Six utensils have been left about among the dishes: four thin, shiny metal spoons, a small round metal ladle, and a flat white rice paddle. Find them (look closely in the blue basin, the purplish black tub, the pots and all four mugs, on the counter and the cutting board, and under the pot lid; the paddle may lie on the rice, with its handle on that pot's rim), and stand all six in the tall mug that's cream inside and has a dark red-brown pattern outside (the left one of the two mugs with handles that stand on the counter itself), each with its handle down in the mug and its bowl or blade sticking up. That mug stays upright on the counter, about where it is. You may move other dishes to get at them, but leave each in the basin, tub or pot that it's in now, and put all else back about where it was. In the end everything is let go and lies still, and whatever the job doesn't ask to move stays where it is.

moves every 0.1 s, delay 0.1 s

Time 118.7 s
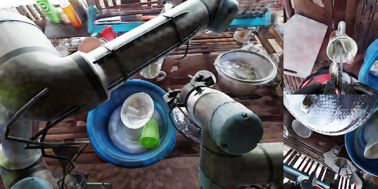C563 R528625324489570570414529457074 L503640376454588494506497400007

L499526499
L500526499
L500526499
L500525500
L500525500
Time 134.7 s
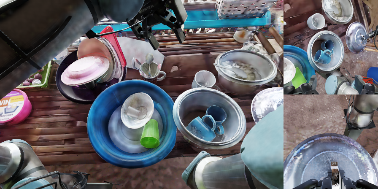C563 R627640302492590458402500520016 L517587329551580467574440469075

R496525503
R496525503
R496525503
R496522502
R494521504
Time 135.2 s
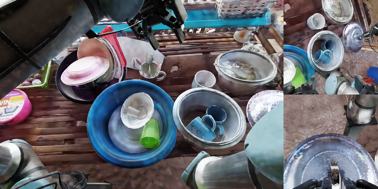C563 R627647303492590458402500520016 L517587329551580467574440469075

R491520506
R489520508
R487520509
R486520510
R486519510
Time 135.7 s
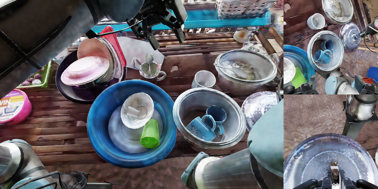C563 R625652305492590458402500520016 L517587329551580467574440469075

R486519510
R486518510
R487519509
R488521508
R489522507
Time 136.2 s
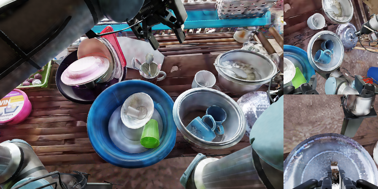C563 R621658308492590458402500520016 L517587329551580467574440469075

R490523506
R490523506
R490523506
R490523506
R492523505
